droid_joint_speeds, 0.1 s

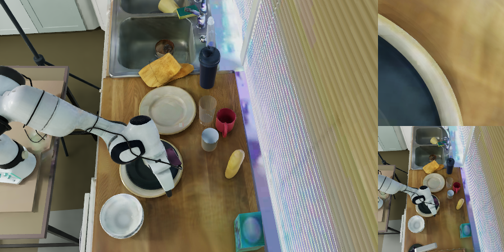R joints -16 24 2 -108 -46 145 46, 663 -223 47, 20 -48 -85, 31 -80 52, 39. Camera 715 -569 1207, 4 47 -88, 100 -8 0

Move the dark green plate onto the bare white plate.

[0.04, -0.02, 0.00, -0.07, -0.05, 0.01, 0.09, 0.50]
